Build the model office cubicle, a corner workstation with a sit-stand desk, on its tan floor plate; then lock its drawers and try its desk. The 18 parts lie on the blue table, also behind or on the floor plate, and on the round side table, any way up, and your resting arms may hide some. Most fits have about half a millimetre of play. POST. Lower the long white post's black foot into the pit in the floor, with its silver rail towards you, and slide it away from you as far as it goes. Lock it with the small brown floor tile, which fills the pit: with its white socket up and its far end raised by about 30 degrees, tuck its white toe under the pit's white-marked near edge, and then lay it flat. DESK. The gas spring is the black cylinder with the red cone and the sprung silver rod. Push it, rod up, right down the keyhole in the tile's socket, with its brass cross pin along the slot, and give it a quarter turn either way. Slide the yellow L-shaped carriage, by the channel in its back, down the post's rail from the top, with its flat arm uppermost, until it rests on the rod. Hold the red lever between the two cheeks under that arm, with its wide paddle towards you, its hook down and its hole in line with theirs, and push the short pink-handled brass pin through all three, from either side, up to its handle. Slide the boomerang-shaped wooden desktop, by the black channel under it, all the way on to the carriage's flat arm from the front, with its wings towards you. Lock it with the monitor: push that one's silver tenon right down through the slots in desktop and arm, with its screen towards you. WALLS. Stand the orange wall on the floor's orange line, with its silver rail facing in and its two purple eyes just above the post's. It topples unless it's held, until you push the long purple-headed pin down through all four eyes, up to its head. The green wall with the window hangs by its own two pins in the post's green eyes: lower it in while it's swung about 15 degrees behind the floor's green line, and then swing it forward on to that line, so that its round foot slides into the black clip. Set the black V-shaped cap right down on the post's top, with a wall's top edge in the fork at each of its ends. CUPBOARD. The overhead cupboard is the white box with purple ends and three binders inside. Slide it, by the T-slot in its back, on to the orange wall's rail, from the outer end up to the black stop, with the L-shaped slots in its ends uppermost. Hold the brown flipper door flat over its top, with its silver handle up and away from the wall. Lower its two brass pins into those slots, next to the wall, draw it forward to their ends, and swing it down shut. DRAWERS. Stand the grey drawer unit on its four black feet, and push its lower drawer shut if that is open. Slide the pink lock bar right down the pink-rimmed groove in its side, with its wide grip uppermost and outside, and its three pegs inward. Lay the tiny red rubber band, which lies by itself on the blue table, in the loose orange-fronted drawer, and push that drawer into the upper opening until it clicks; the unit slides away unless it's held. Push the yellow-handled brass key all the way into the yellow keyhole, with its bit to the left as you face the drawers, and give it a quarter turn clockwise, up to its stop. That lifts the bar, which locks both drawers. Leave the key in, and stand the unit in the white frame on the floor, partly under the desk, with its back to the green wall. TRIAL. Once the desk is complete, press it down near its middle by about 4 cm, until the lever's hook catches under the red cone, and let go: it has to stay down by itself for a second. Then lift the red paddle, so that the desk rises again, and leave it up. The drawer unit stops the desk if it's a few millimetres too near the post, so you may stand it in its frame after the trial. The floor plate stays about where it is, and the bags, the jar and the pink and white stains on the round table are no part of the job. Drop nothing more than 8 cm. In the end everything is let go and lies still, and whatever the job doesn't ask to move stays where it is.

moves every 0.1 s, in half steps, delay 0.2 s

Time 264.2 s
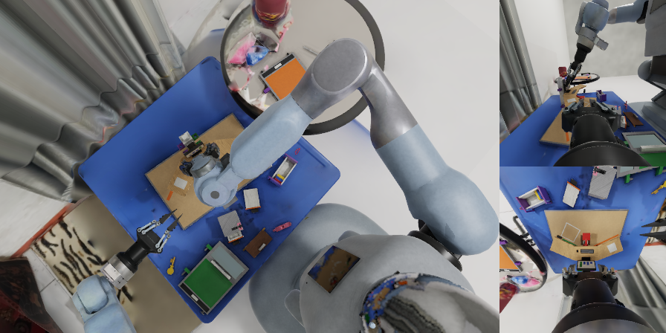C581 R463781304473587540419502441072e547678326 L451784262567521571571508430020e451725147

R521472488515474513460
R523480492516470515460
R532486498517470512467
R538490500518470510486
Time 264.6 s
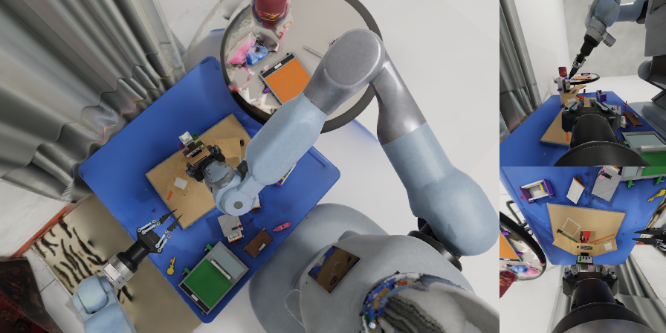C581 R465773302459580543428500431052e551672328 L451784262567521571571508430020e451725147

R543492507517468508495
R547496511516466506500
R554498517514466502500
R558500520515466500500
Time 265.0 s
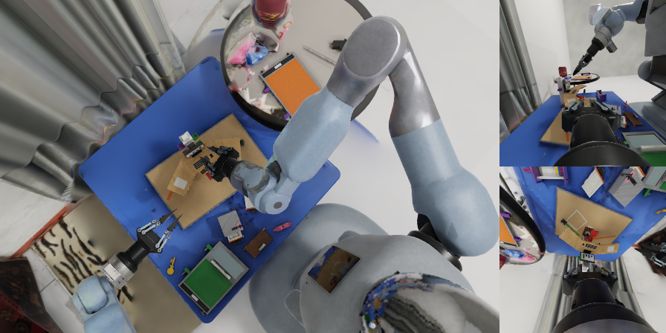C581 R471770303442571541445504416029e560667331 L451784262567521571571508430020e451725147

R562502524514466498500
R567506526513468494500
R570508534514470492500
R569508536513468490500
